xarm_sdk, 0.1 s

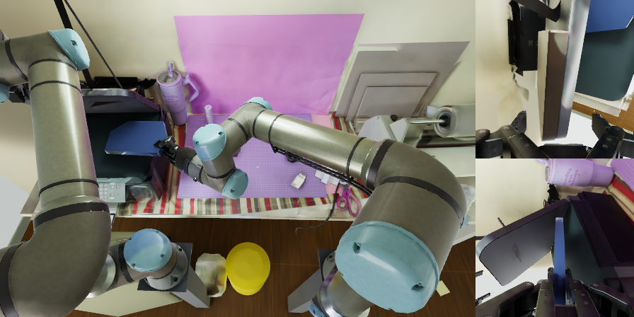R 291 306 303, 54 80 -27, -17 -21 -96, 16. L 364 647 483, 36 32 -87, -90 -12 -42, 88. Camera -192 32 974, 55 4 -83, 5 -100 -2
right.set_servo_cartesian([290.9, 306.4, 303.3, -105.6, 1.2, -34.5])
right.set_gripper_position(160)
left.set_servo_cartesian([364.5, 646.8, 482.8, -154.5, 14.4, -75.7])
left.set_gripper_position(850)

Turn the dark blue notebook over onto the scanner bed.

right.set_servo_cartesian([315.1, 400.1, 273.9, -102.0, 0.8, -23.5])
right.set_gripper_position(2)
left.set_servo_cartesian([364.4, 646.8, 482.7, -154.5, 14.4, -75.7])
